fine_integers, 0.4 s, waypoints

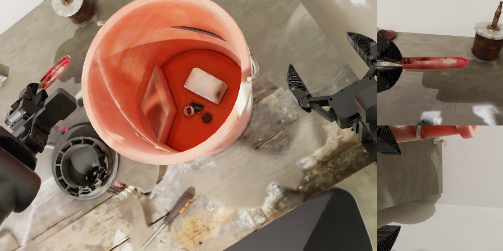R 477 -221 148, 95 15 -27, 16 -99 1, 105. L 647 408 70, 74 17 -65, -61 -24 -75, 9. Camera 284 -104 855, 19 21 -96, -30 -92 -26
47740,-22058,14814,-24251,-2033,-18370,10520,64724,40753,7037,-19452,14021,-7281,924

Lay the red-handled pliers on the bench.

47740,-22058,14814,-24251,-2033,-18370,10520,64927,41019,4432,-19330,13950,-7332,0
